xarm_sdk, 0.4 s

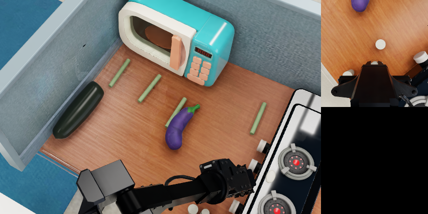R 281 -105 35, 16 20 -97, 80 -60 1, 13. Camera -11 -160 857, 42 25 -87, 51 -86 0
arm.set_servo_cartesian([281.4, -105.5, 34.8, 179.4, -15.1, 53.0])
arm.set_gripper_position(193)

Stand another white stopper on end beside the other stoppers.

arm.set_servo_cartesian([280.0, -105.3, 27.7, 180.3, -14.7, 52.8])
arm.set_gripper_position(440)
